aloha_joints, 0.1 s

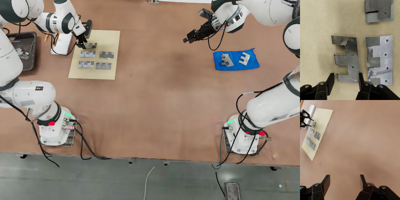R joints 15 8 7 -133 65 137 -56, 467 -208 171, -3 67 -75, 43 -67 -61, 63. L joints 4 24 -9 -132 4 156 84, 524 466 21, 0 -4 -100, -100 4 0, 51. Camera -285 1 1067, 37 0 -93, 4 -100 2
[0.065, 0.414, -0.164, -2.298, 0.078, 2.725, 1.468, 0.57, 0.265, 0.134, 0.125, -2.329, 1.137, 2.397, -0.975, 0.70]

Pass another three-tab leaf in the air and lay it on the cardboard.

[0.030, 0.433, -0.120, -2.267, 0.125, 2.719, 1.422, 0.36, 0.264, 0.094, 0.118, -2.364, 1.102, 2.414, -0.935, 0.71]
